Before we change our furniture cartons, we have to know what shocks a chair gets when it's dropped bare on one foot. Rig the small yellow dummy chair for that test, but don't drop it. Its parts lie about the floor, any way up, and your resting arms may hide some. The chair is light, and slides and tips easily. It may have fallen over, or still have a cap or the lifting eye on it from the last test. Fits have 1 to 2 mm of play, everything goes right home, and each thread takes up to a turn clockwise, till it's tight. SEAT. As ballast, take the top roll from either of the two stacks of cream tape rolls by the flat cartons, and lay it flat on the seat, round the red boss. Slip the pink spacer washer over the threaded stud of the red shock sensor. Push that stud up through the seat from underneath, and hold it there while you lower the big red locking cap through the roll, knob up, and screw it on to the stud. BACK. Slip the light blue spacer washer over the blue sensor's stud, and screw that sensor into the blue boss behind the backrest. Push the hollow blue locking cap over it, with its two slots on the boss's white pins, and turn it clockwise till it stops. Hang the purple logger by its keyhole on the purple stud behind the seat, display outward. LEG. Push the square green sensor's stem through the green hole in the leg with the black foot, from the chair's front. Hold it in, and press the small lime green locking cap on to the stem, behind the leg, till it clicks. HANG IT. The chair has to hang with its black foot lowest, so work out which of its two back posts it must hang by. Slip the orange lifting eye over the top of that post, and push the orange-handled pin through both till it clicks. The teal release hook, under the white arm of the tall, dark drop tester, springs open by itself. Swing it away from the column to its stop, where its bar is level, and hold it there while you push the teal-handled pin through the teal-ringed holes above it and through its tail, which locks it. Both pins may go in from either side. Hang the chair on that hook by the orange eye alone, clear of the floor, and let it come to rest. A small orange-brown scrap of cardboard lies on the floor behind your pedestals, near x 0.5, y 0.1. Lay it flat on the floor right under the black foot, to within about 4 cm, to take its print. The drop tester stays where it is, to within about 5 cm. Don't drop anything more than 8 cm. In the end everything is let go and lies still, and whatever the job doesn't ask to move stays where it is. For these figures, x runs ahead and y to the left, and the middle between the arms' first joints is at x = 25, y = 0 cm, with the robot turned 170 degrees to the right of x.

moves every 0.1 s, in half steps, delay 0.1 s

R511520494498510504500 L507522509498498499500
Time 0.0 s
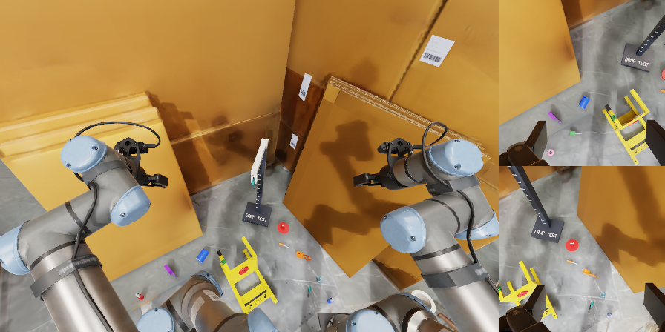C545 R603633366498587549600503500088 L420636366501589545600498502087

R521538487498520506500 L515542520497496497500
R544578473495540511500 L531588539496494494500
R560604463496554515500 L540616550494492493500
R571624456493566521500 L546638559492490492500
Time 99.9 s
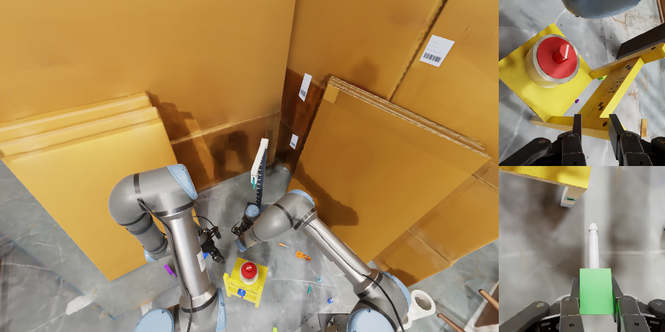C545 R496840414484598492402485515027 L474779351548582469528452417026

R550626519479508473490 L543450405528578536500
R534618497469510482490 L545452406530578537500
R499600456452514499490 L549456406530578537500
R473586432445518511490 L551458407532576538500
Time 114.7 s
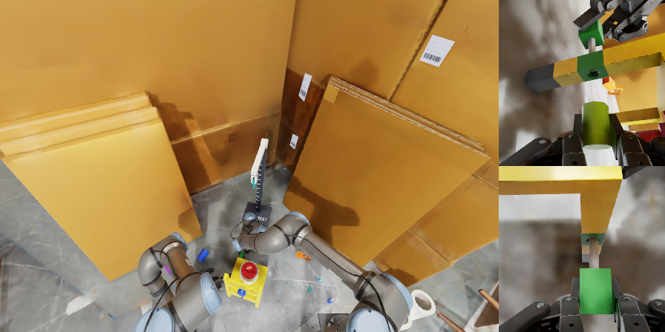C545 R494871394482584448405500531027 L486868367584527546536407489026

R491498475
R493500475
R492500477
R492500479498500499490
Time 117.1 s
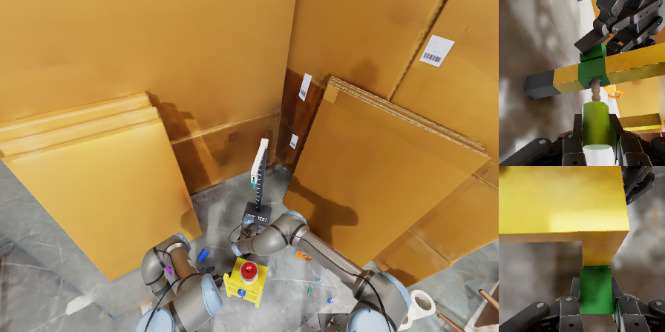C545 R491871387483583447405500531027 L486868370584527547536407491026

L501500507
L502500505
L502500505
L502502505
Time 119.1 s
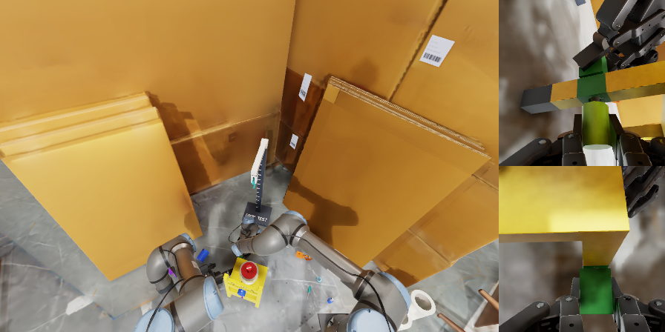C545 R491871387483583447405500531027 L488868374584527547536407490026

L502500505
L502502505
L502502505
L503502503
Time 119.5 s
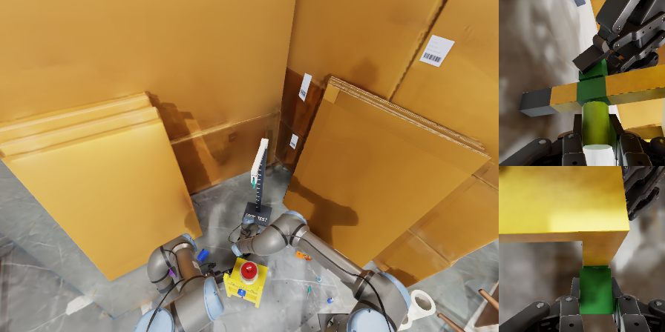C545 R491871387483583447405500531027 L488868375584527547536407490026

L503500503
L502500505
hold
hold
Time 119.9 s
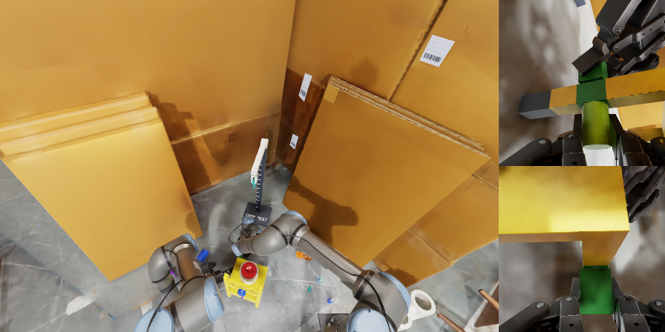C545 R491871387483583447405500531027 L488868376584527547536407490026

hold
hold
hold
L501502503
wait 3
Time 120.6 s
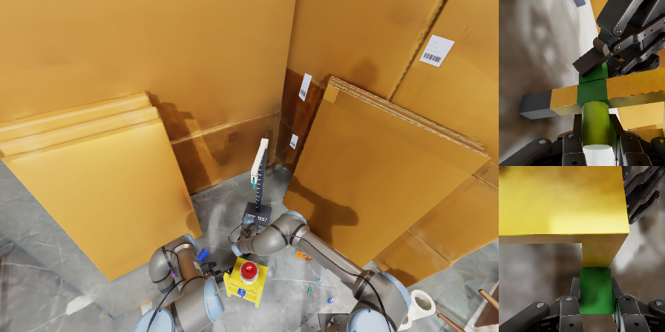C545 R492871387483583447405500531027 L488868376584527547536407490026

hold
R500500500500500500514 L499500502502500501514
R500500500500500500514 L499500502502500501514
R500500500500500500514 L499500502500500500514
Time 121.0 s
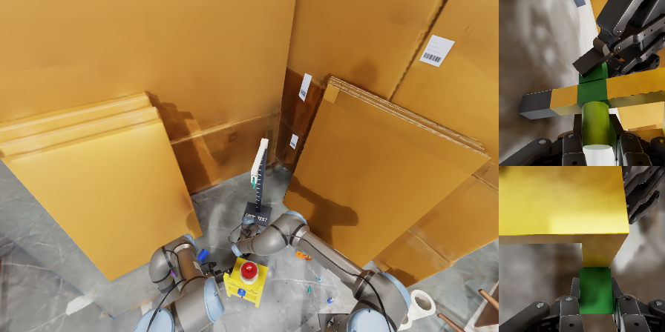C545 R492871387483583447405500531030 L488868376584527547536407490028

R500500500500500500509 L500500500500500500509
hold
hold
hold
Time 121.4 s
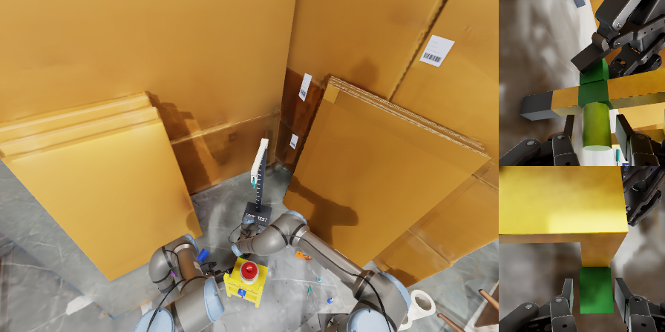C545 R492871387483583447405500531041 L488868377584527547536407490040

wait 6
R502482512 L479492489
R506466522 L458486476
R515444537 L434472467496498498500
R519434543 L429466467494498499500
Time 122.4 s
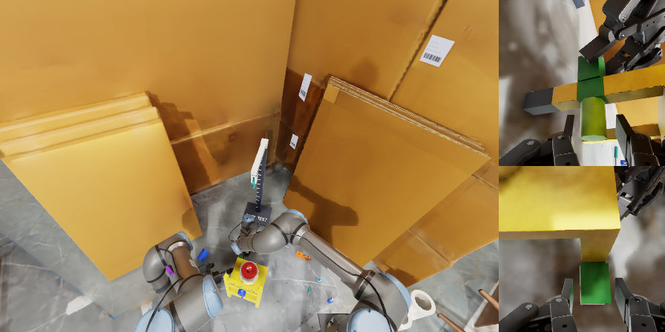C545 R492866390483583447405500531041 L482866373584527547535407490039

R554450526504498500500 L438422487469494495500
R588474503512496498500 L456388505446492494500
R626500480516494498500 L466358523428490491500
R635506475517494496500 L470356524425490492500
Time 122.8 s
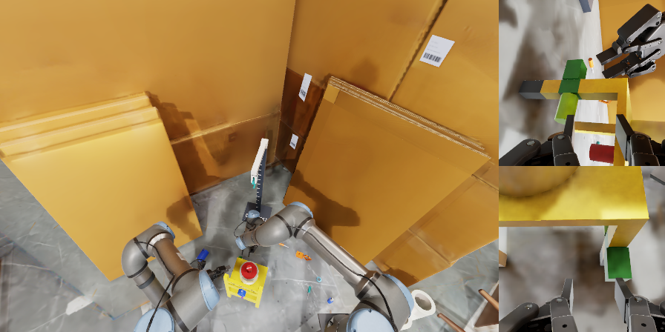C545 R504860392485585450404500530041 L474851372583535543532406513039

R642510469517494496505 L470354524421486490500
R642510469517494496505 L471352522418484489500
R642510469519492497507 L471354522416478488500
R642512469519492497500 L470352524414476487500
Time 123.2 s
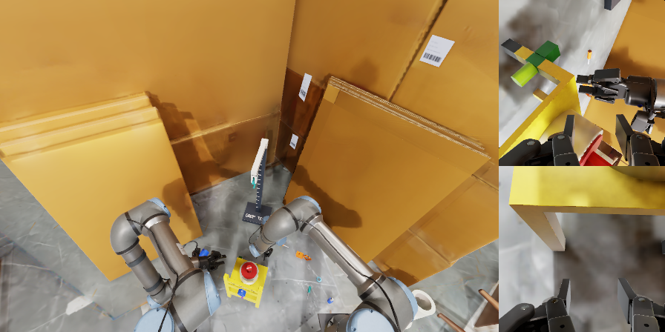C545 R530862386489591459403499525046 L468824376583547530522423560040

R640512469519494497500 L473360517411470490500
R640512469517494496500 L474366510409468494500
R642512469517494496500 L479386493408462502500
R642512468517492496500 L481400483409458509500
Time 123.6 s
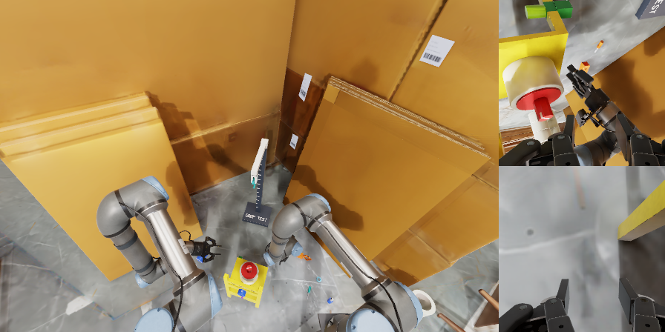C545 R556864380492595470402499521048 L464799378582556516503469595040

R644514464517494496506 L487420468410454516500
R644516464517494496506 L490426463411454520500
R644516464517494496508 L497442462411452525500
R644516464517494496500 L502452466412450527500
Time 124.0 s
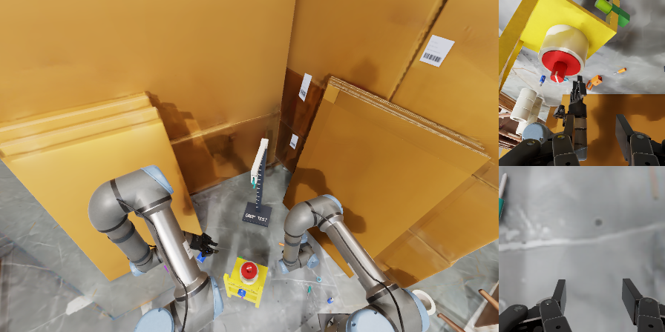C545 R582866375495598480401499517054 L461784373573569502474524594040

R643514461517494496500 L516474472416444529500
R643516461517494496500 L527486479419442532500
R643514461517492496500 L539484484422438534500
R642516463517492496500 L545472487421436536500
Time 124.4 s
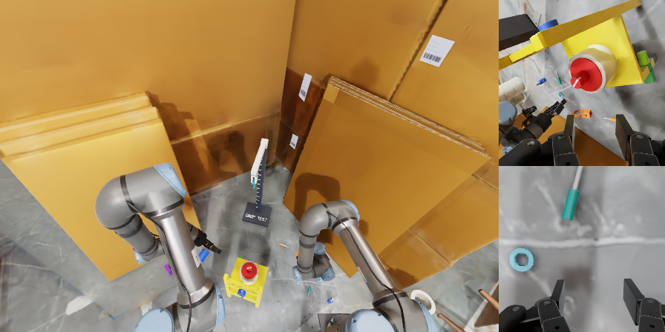C545 R608869368498600491401499512056 L465778367561578485439558554040

R609512469512494497500 L552454485427432538500
R577510477510498498500 L555444484431430540500
R535504489 L548476479447424542500
R518502495 L539516475460420548500
